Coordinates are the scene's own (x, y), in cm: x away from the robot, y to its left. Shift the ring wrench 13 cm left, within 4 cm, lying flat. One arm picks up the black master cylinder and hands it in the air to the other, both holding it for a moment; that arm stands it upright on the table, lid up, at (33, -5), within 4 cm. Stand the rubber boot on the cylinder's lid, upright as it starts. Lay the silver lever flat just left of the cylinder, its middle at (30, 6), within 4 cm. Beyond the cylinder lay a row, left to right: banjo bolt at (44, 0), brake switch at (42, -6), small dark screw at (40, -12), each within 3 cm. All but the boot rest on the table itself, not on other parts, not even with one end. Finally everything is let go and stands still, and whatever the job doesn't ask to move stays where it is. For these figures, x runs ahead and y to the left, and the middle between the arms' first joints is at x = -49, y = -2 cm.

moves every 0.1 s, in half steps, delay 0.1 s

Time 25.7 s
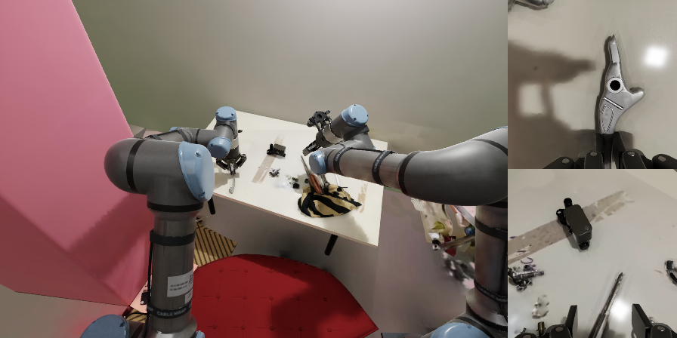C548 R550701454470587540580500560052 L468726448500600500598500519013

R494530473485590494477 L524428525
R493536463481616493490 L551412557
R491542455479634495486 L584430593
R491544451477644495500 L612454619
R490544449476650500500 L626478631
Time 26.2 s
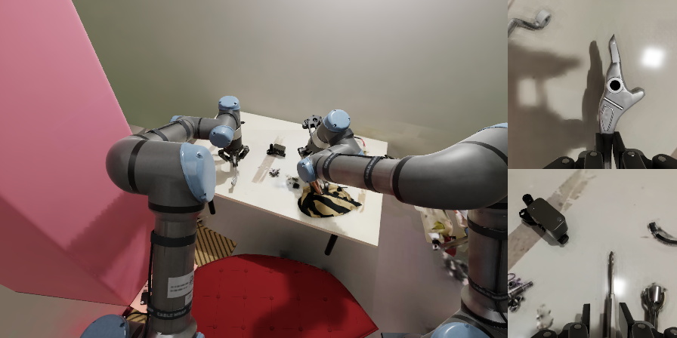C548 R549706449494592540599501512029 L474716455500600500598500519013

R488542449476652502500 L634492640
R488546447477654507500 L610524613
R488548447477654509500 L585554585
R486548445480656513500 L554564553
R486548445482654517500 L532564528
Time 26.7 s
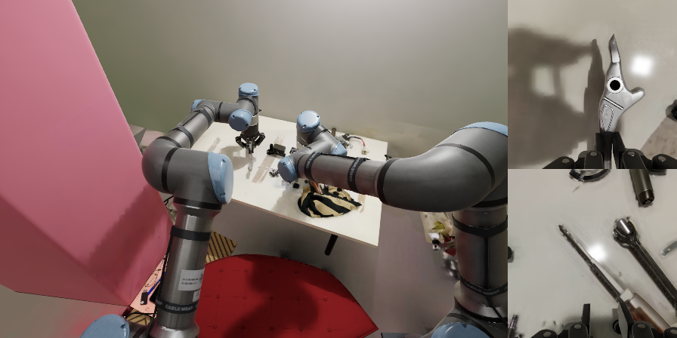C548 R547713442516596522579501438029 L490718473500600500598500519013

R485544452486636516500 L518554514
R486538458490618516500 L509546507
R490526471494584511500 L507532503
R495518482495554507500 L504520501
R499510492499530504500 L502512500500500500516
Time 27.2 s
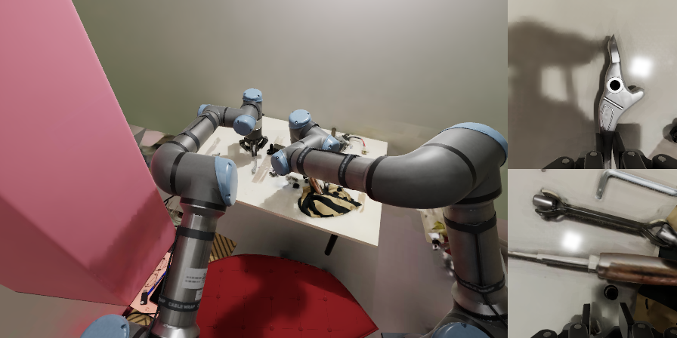C548 R545718435517598505528500404029 L492725474500600500598500519013

R500506498498514502500 L502506500500500500516
R502504500500506500500 L502504500500500500516
L502502500500500500516
L500500500500500500509
L500500500
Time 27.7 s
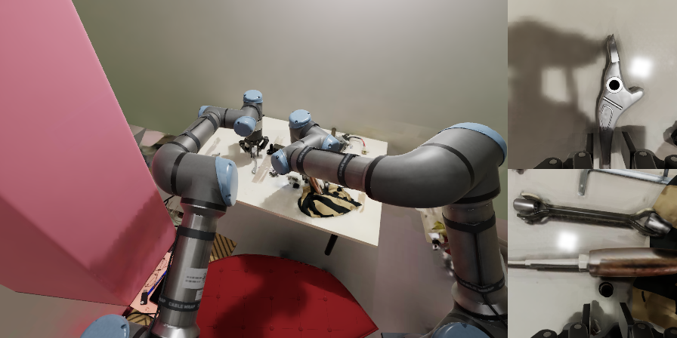C548 R544719435517599504522500403029 L492726474500600500598500519029

hold
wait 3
R512510500 L500456500502504502500
R526522498 L500414500504506501500
R526532498 L492364489516524502500
R524540497 L485320482527538502500
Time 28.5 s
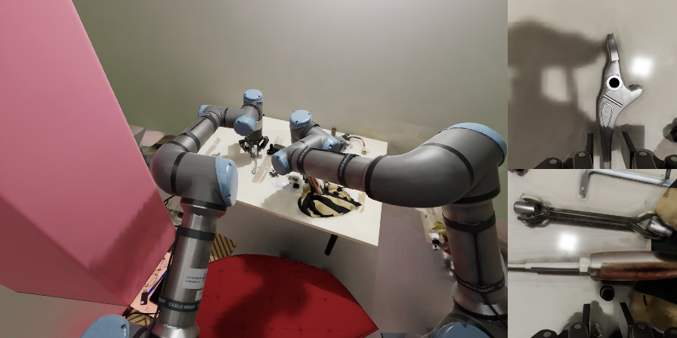C548 R546720435517598504522500403029 L492721474500600501599500517029

R514538496 L454324434536552501540
R508534497 L425338392544562500540
R504526497498502500471 L399358351548568497540
R502518498498502500471 L381374325550570495540
R502512498500502500471 L373384308549570491540
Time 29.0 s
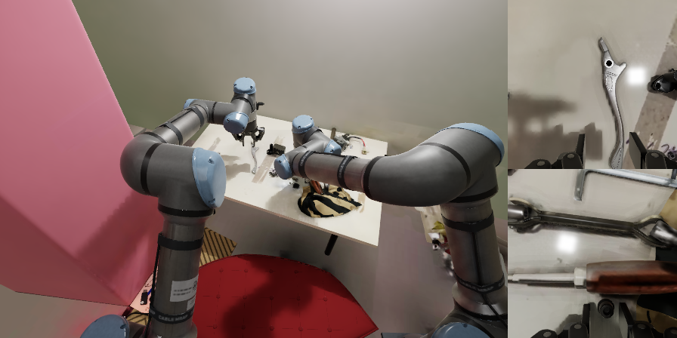C548 R548725435517598504522500403029 L483697461504598520599499487059

R500506498 L372390301549570489528
R500504498500500500480 L371394299548570485518
R500502498500500500486 L374396300546568483518
R500502498500500500486 L392410326540560482506
R500500498500500500486 L408424352534552483500
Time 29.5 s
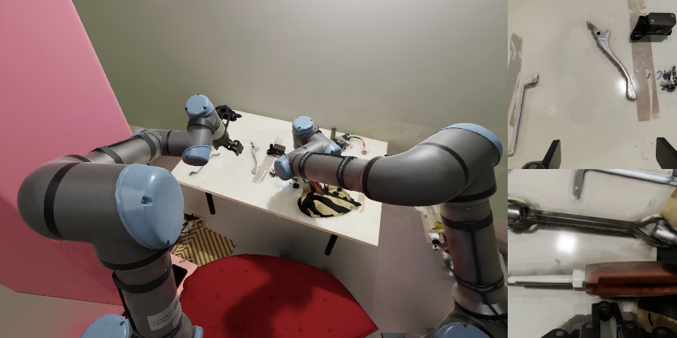C548 R548726435517598504522500402014 L464681432522590538588499453087

L439446398525536488500
L462466435515522492500
L479480465510512497500
L489488483506506497500
L495494493
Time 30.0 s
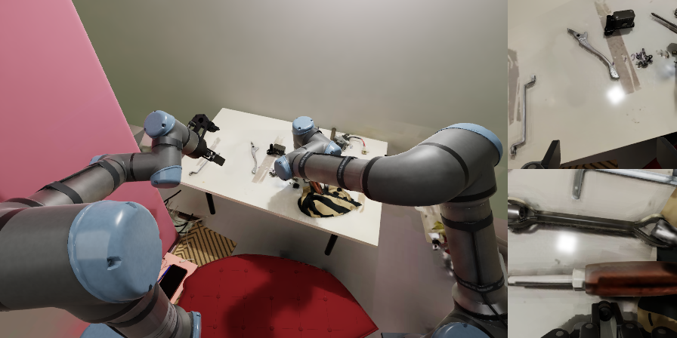C548 R548726435517598504522500402014 L456675420533584543580499440087

L497494496
L498496498
hold
hold
hold
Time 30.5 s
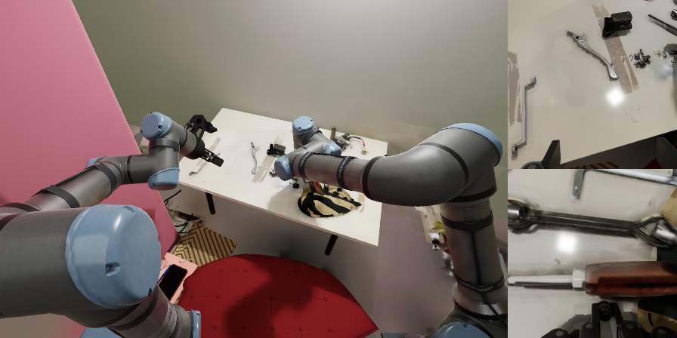C548 R548726435517598504522500402014 L456674419534584543579500439087

hold
R500468498498494500490
R500436498498488500490
R488398518498460500490
R474366542500436502490
R449376582500416502490
R428394618502404500490
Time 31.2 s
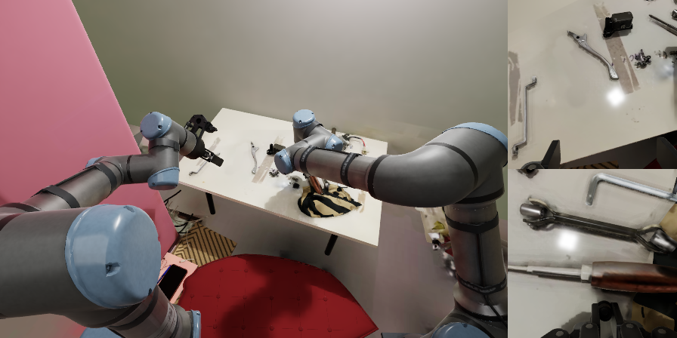C548 R547715437516599506538499408014 L456674419533584543580500440087

R410422645502398500490
R399450662502396500490
R392470672500396500490
R390482676500396500490
R404502658500410500490
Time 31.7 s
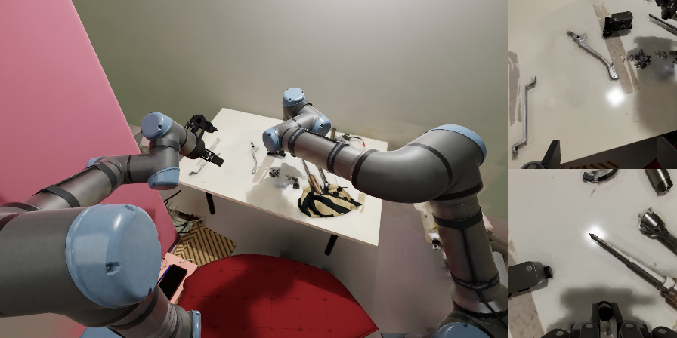C548 R532706460510599514580500440014 L456674419533584543580500440087

R415520638500422500490
R441532596500444500490
R464538560500464500490
R480538531500480500490
R492534515500490500490
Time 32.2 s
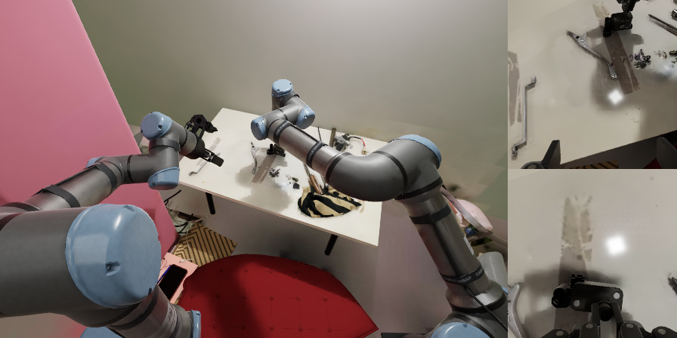C548 R522710476506599516595500469014 L456674419533584543580500439087

R495524509
R499514504
R499506504500500500514
R500502502500500500511
R500500502500500500511
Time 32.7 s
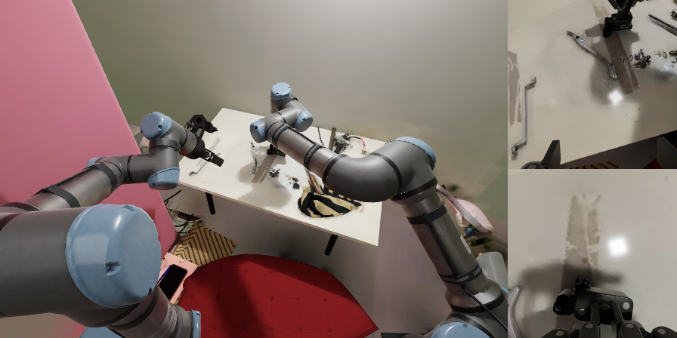C548 R522713477505599516595500470014 L456674419533584543580500439087

R500496502500500500511
R500496502500500500510
hold
hold
hold
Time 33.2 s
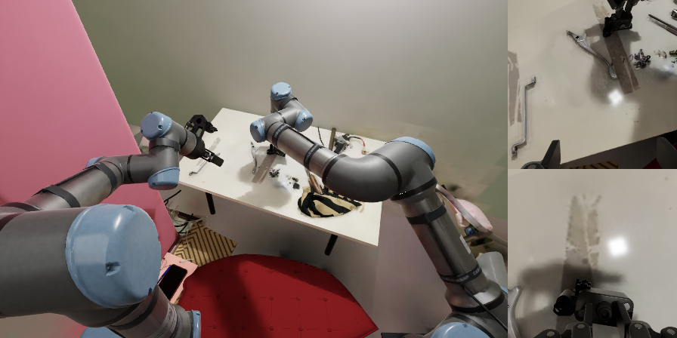C548 R522712477505599516595500470025 L456674419533584543580500439087

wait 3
R500470498
R500438498
R505408479500484500500
R512382460500470502500
R526402413500456502521
R538432371500448502521
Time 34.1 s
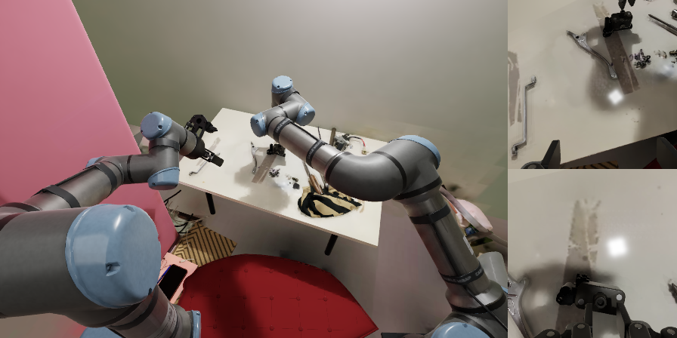C548 R523702474504599516597499477025 L456674419533584543580500439087

R547470341500444500521
R553498320500440500521
R552536319500438500512
R553564320500438500500
R548594333500438500500
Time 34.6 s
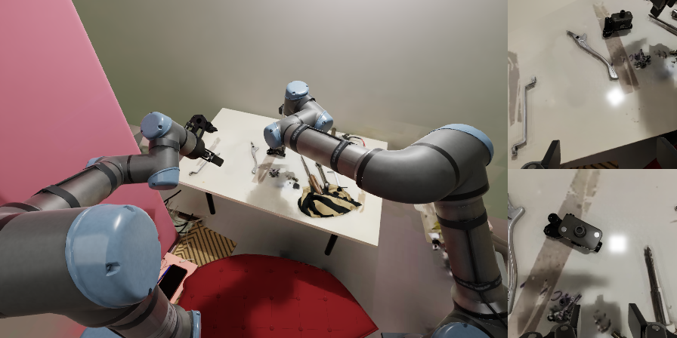C548 R529700453500599516600500504046 L456674419533584543580500439087

R546614344498440500500
R539612369498448500500
R532602390500454500500
R521572424500468500500
R513544452500480502500
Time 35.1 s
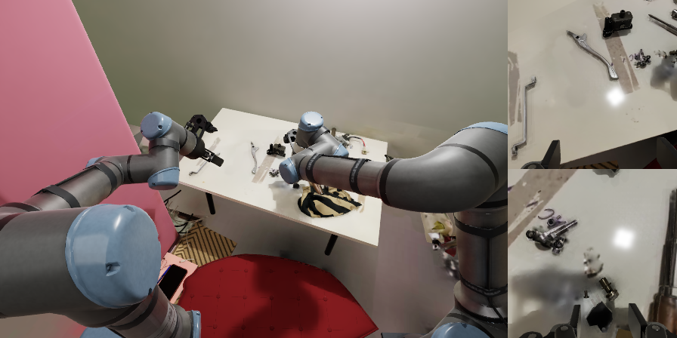C548 R536717431495599514594500534046 L456674419533584543580500439087

R506522473500488502500
R502508486
R501502492
R499498496
hold
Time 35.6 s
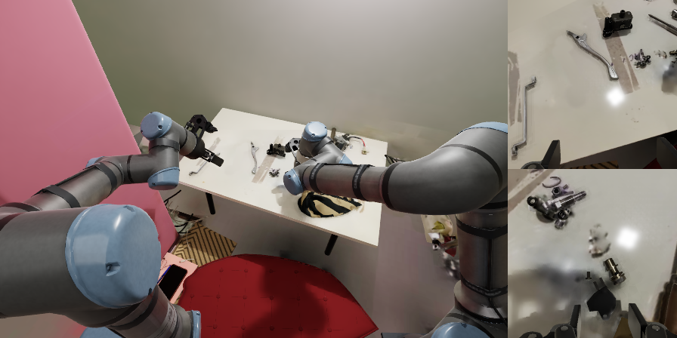C548 R537720427494599514592500539046 L456674419533584543580500439087

hold
hold
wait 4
R495518509500506498500
R492534515500512498500
R492544515500510498500
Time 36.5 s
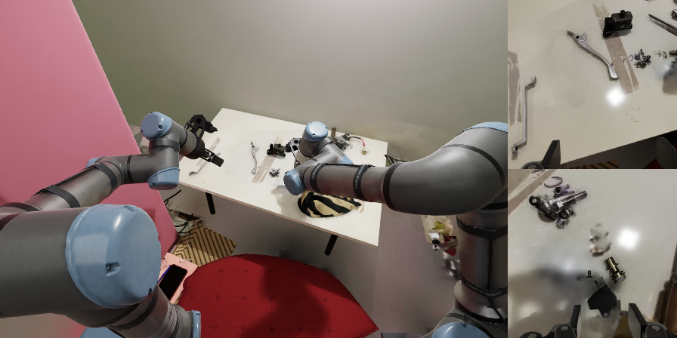C548 R537720427494599514592500538046 L456674419533584543580500439087

R494548513500508500500
R495540509
R499532504
R498524502
R500520500
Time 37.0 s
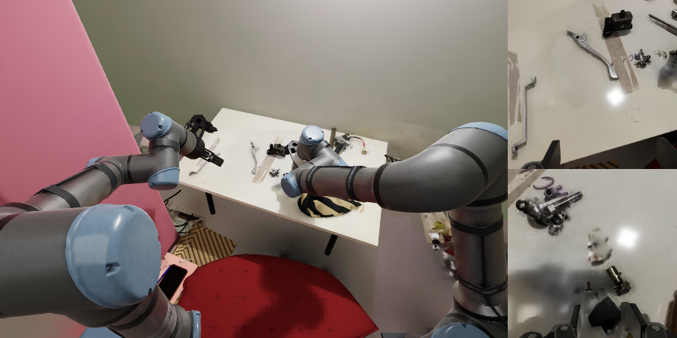C548 R536725429494599515594500535046 L456674419533584543580500439087

R502516500
R502514498
R502510498
R502508498
R502508498
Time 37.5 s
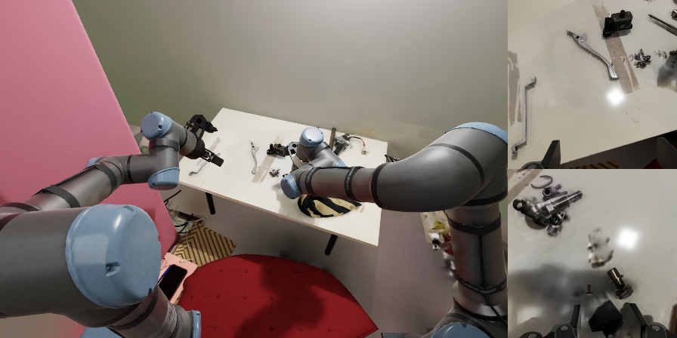C548 R536727429494599515594500535046 L456674419533584543580500439087

R502508498
R502506498
R502504500
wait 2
R502496500
R500492500
R500494500500500500460
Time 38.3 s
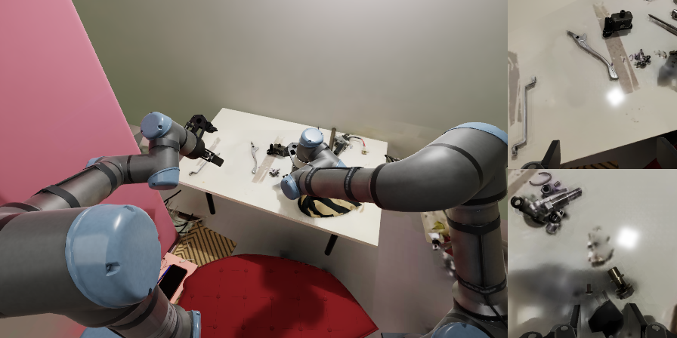C548 R536728429494599515594500535046 L456674419533584543580500439087

R502494500500500500460
R500494500500500500460
R500494500
R500494500500500500463
R502490500500500500469
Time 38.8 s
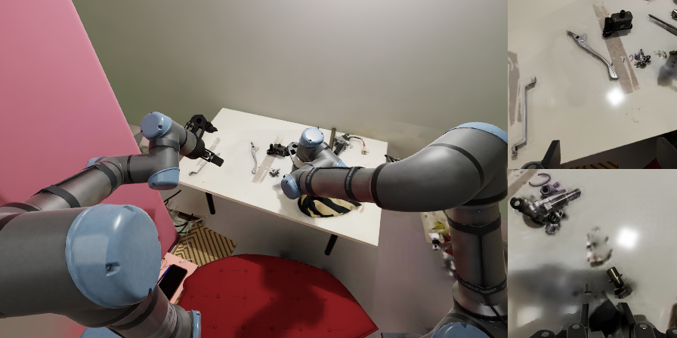C548 R536727429494599515594500535031 L456674419533584543580500439087

R502490500500500500469
R502490500500500500469
R502490502
R500490502
R500490502
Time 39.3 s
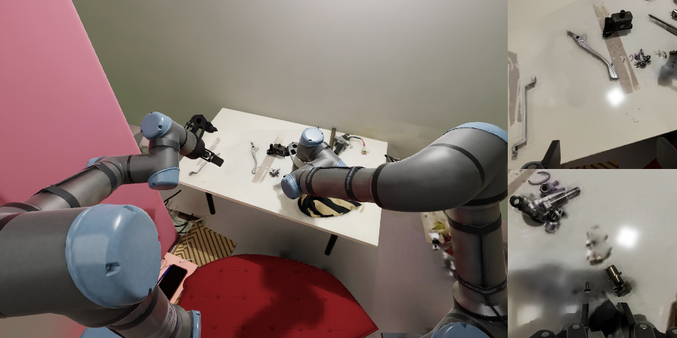C548 R536727429495599514594500535031 L456674419533584543580500439087

R500492502
R500492502
R498496502
hold
hold
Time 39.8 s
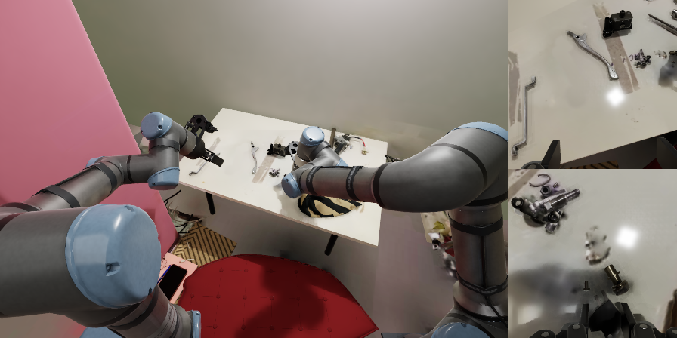C548 R536726429494599514594500535031 L456674419533584543580500439087

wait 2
R500468500
R500436500
R497400523504500501490
R493374548508500503490
R484384597511500504490
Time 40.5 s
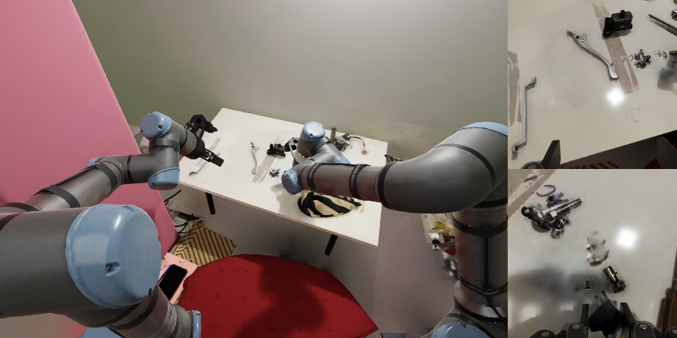C548 R536718430494599515594500535031 L456674419533584543580500439087

R478404639513500504490
R473428672513500504490
R471452690513500504490
R471468700513500504490
R470480707513500504490
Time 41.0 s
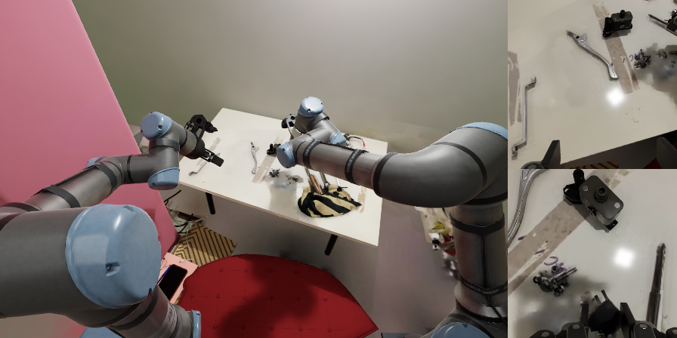C548 R532705453491597522594500535031 L456674419533584543580500439087

R468490709513500504490
R468498711513500504490
R470508707513500504490
R469516703513500504490
R476546665510500503490
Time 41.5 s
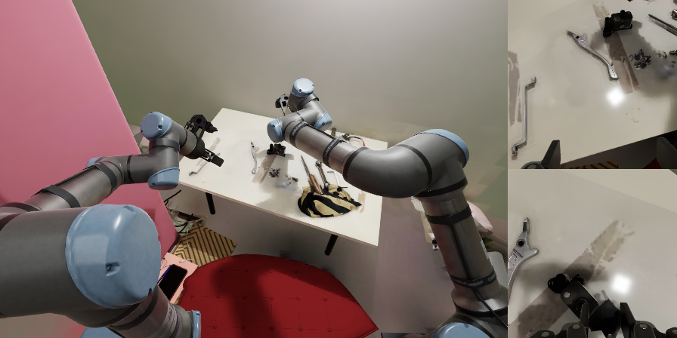C548 R526703485489595529594500535031 L456674419533584543580500439087

R482574628507500503490
R490600580
R496618545
R499608522
R499594510
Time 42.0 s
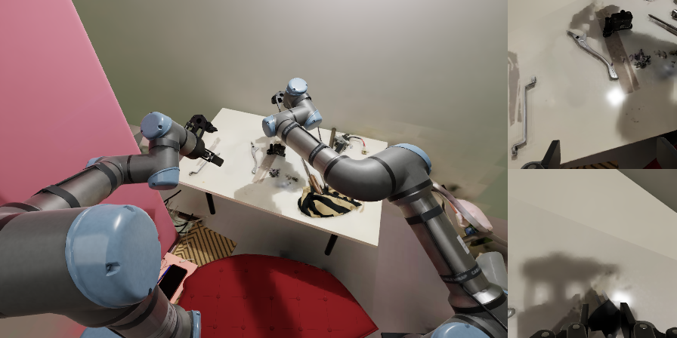C548 R524713500488594532594500535031 L456674419533584543580500439087

R501574504
R502560502
R502546500
R502532498
R502522498500500498514
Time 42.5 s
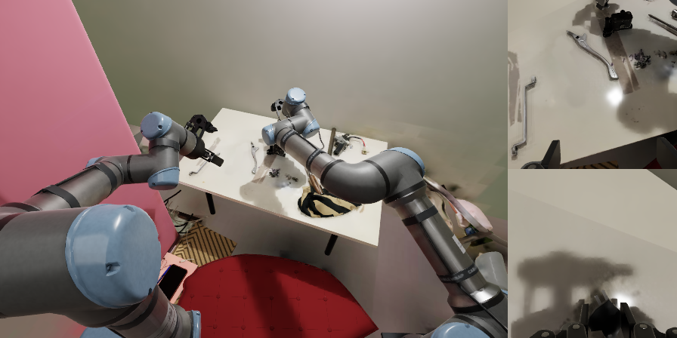C548 R524723501488594532594500535031 L456674419533584543580500439087

R502516498500500498511
R502512498500500498511
R502510498500500498511
R500510498498500500511
R500508498
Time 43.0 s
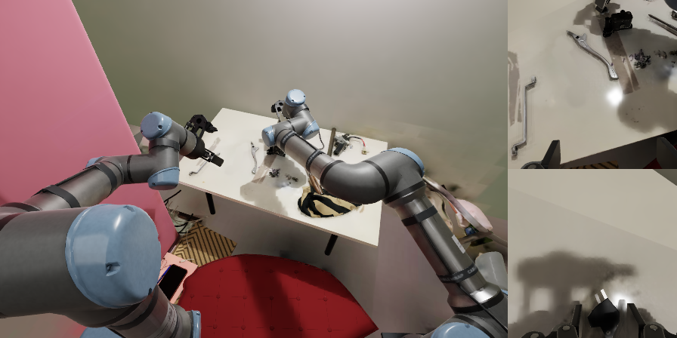C548 R524724501488594532594500535042 L456674419533584543580500439087

R500504498
hold
R500496500
R500496502
R502496502
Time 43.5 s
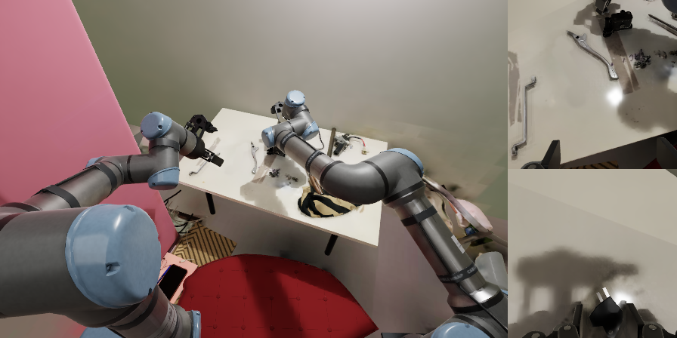C548 R524725501488594531594500535042 L456674419533584543580500439087

R502496502
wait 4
R500466500
R500432500
R501388492500490498500
R502350486498480498500
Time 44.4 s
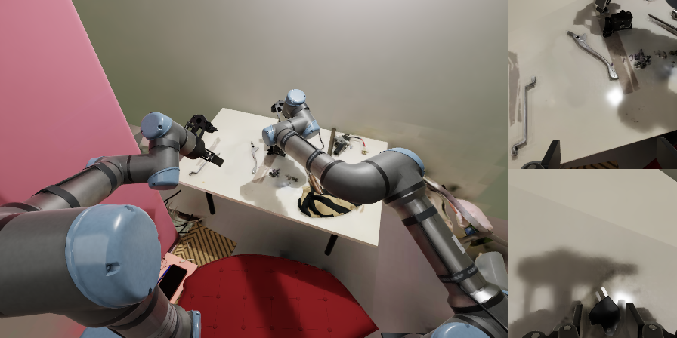C548 R524721501488594531594501535042 L456674419533584543580500439087

R513368437495470497483
R524396391495462497483
R535434349493460497483
R542464320493458497490
R544488304493458497492
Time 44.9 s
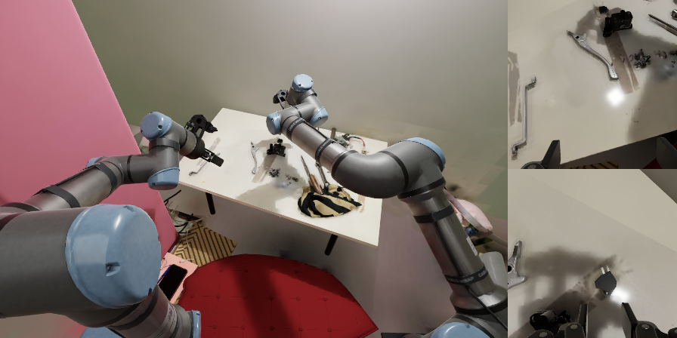C548 R528705488485595527587500550025 L456674419533584543580500439087

R544506293493458497500
R543530294495458495500
R543548296495458495500
R542568304495458495500
R541582310495458495500
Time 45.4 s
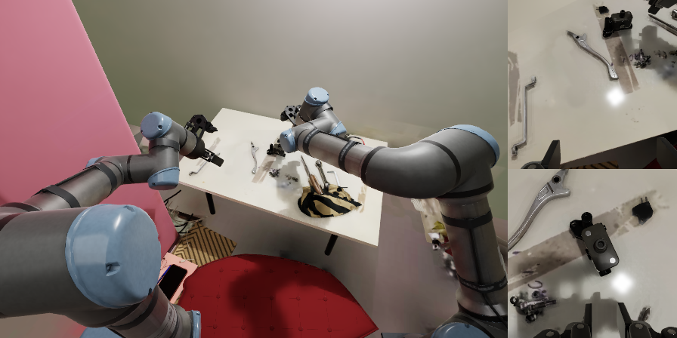C548 R534708458482596520574500567025 L456674419533584543580500439087

R536580335495462497500
R532574358495468497500
R520554400498478498500
R513534435498486498500
R505518465500492498500
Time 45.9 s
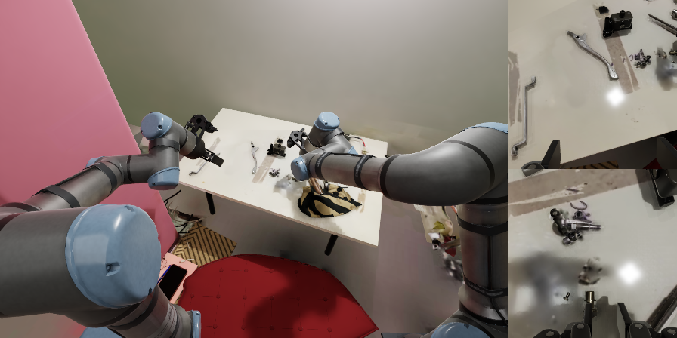C548 R539719437481597515562500578025 L456674419533584543580500439087

R501508482
R499502492
R497500496
hold
hold
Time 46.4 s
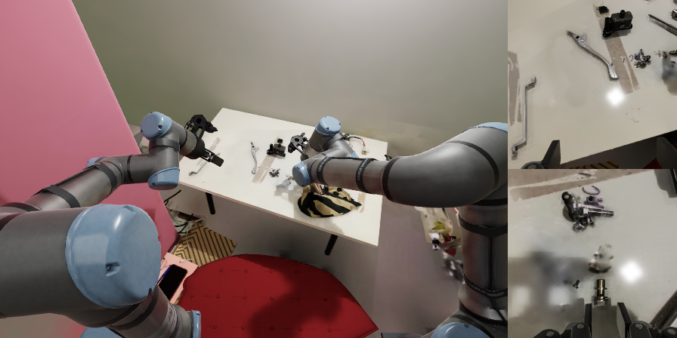C548 R540720435481597515561500579025 L456674419533584543580500439087

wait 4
R491512507
R480522515
R480532515
R483542511
R489540508
R494536503
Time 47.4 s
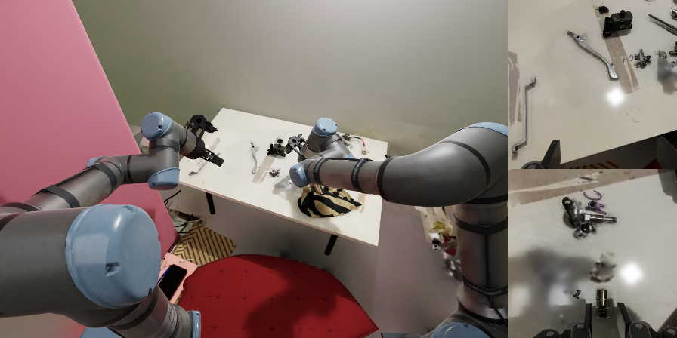C548 R537723436481597515561500580025 L456674419533584543580500439087

R498528502
R500518500
R500514500500502500474
R500510498500502500474
R502508498498502500474
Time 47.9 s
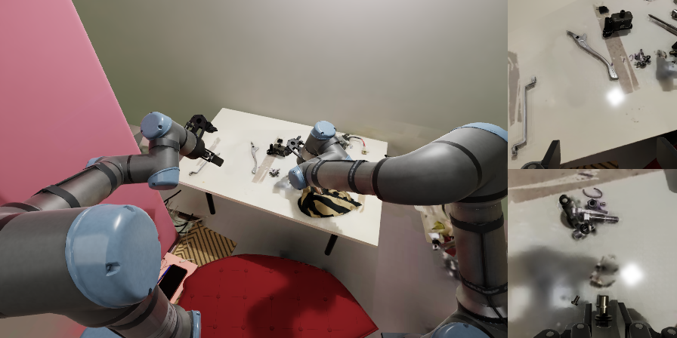C548 R537725437481597515561499579025 L456674419533584543580500439087

R502508498
R502508498498500500483
R502506498498500500489
R502506498498500500489
R502506498500500500489
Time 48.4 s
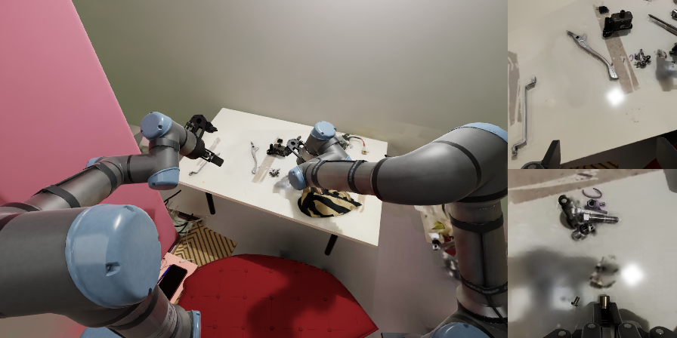C548 R537726437481597515561500579011 L456674419533584543580500439087

R502506498
R502506498
R502506498
R504506497
R504506497
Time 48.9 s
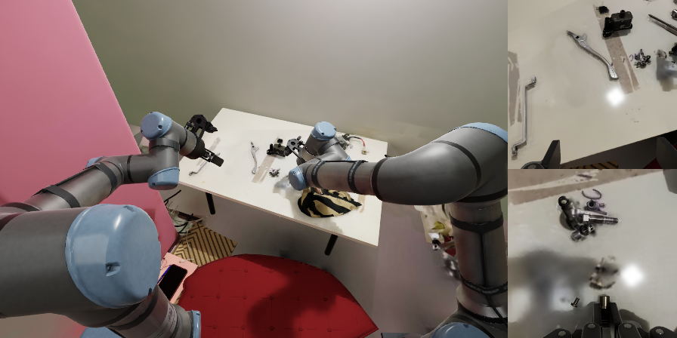C548 R536726437480597516561500579011 L456674419533584543580500439087

R504472497
R504438497500502500490
R493400521503510504490
R479366552507516509490
R460374599512520512490
R445392637512522514490
R436416669514524514490
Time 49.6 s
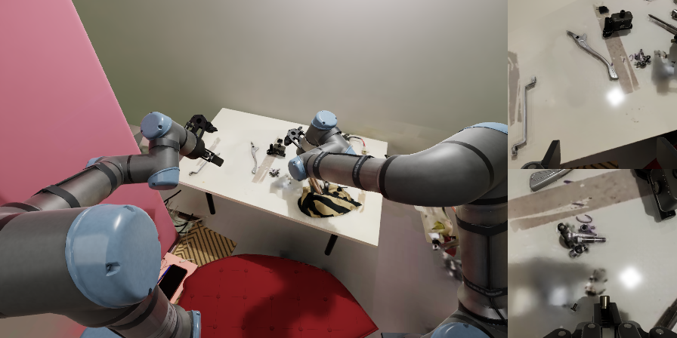C548 R534711444479596519566500575011 L456674419533584543580500439087

R428440686514524514490
R424458697514526514490
R422470701514526514490
R423480703514526512490
R423488705514526512490
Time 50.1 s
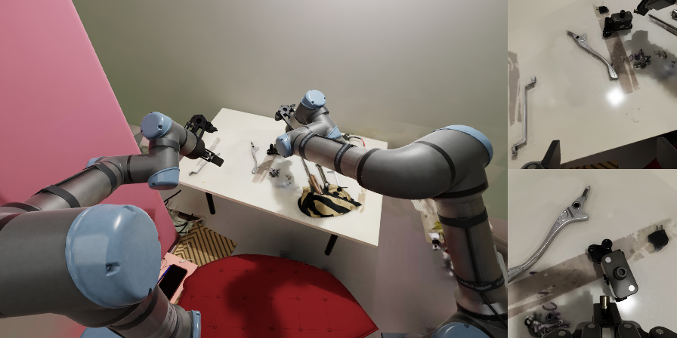C548 R522704472475592529575500566011 L456674419533584543580500439087

R424496701516524512490
R424504699516526512490
R439534663514520510490
R454562628511516506490
R471590581507510505490
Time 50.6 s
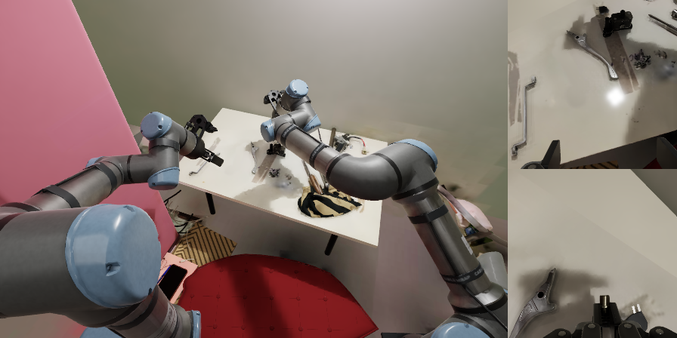C548 R511706501474588538583500556011 L456674419533584543580500439087

R485608549504506501490
R494600525
R498584514
R501564508
R501548504
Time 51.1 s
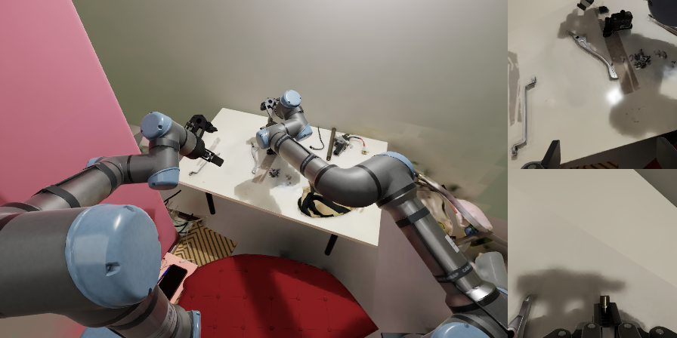C548 R509721506474588540584500554011 L456674419533584543580500439087

R501530504
R502518502
R502512502500500500514
R502504502500500500511
R502502502500500500511
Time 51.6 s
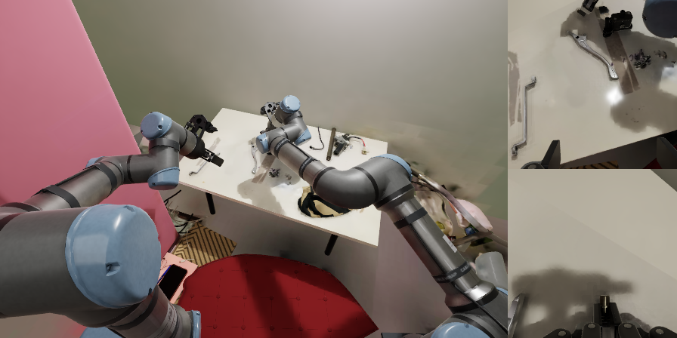C548 R509725506474588541584500554011 L456674419533584543580500439087

R502500502500500500511
R502498502500500500509
R500496502
hold
hold
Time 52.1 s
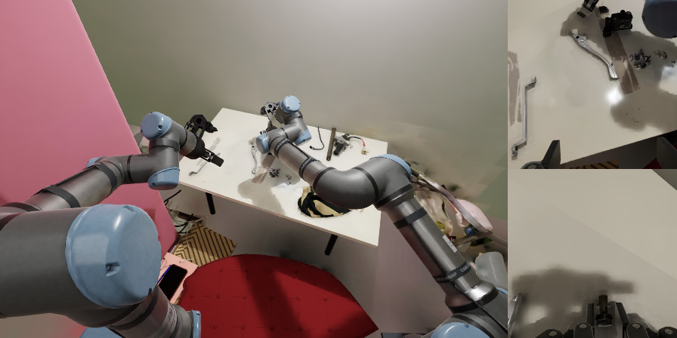C548 R509725507474588541584500554022 L456674419533584543580500439087

hold
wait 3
R500470500
R500438500
R501392494493502497500
R503350490489504494500
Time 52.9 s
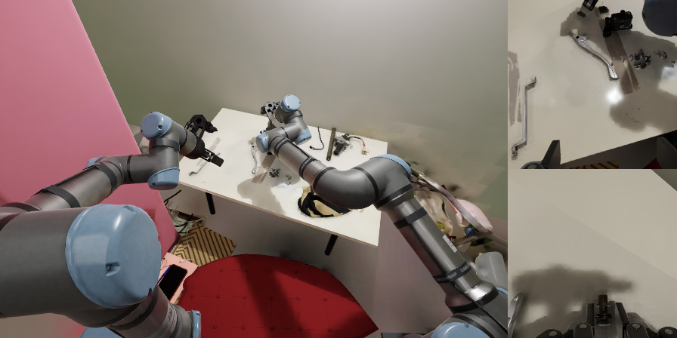C548 R509722506475588540584500554022 L456674419533584543580500439087

R516362445482508488500
R530386401478510485500
R542424356475512483500
R551454327473512484500
R555476310471512484500
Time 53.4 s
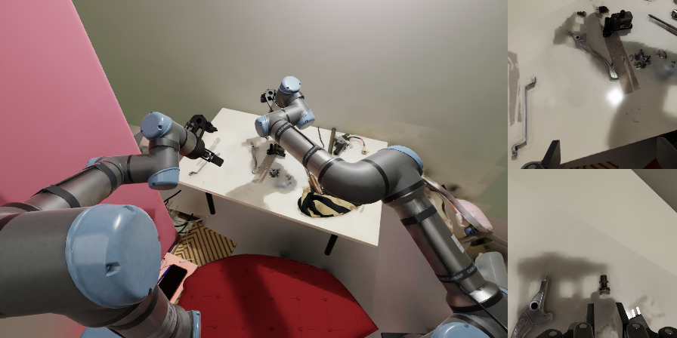C548 R513705495482593531587500550022 L456674419533584543580500439087

R558488303472510486500
R560504301472510486500
R559518299474510486500
R558538303474512486500
R557554308474512486500
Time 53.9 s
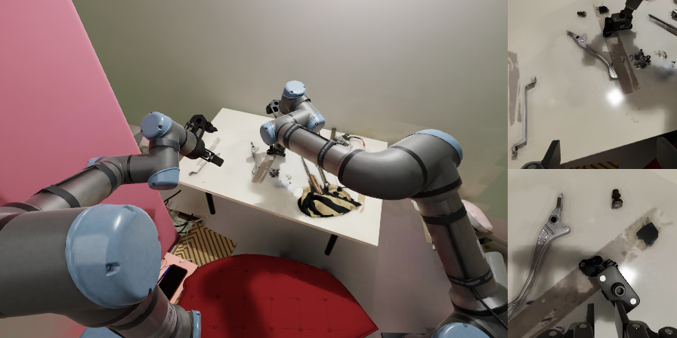C548 R521706466491598517589500545022 L456674419533584543580500439087

R556570314472512486500
R554580320472510486500
R546574344476510489500
R539566365478508491500
R527546405485506494500
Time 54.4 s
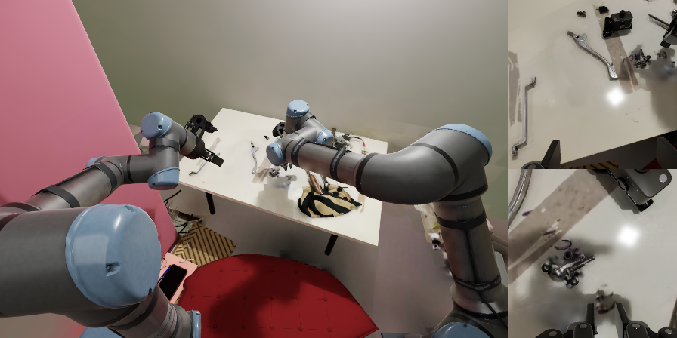C548 R529717439498600504592500540022 L456674419533584543580500439087

R515528439491504495500
R507514467
R504504483
R501500492
R499496496
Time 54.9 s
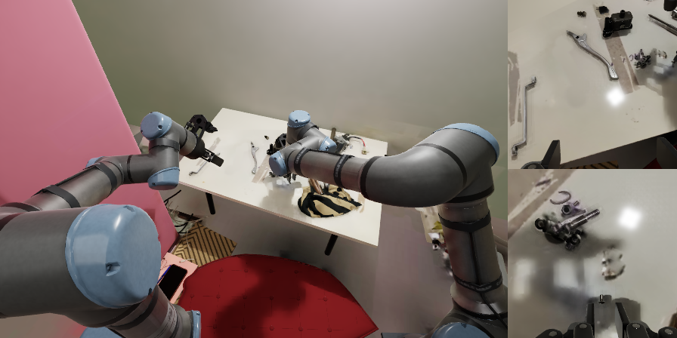C548 R531721432500600499592500539022 L456674419533584543580500439087

R500496498
R500496500
hold
hold
hold
